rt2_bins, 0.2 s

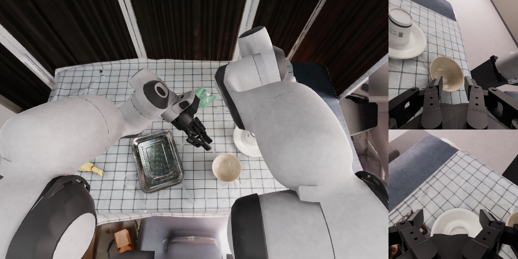R 556 -298 207, -40 -44 -81, -71 70 -3, 85. L 479 -56 169, -45 -69 -57, -84 10 54, 35. Camera 222 -24 885, 39 2 -92, 4 -100 -1

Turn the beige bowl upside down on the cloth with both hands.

0 129 128 127 127 129 128 1 128 126 123 164 149 152 151
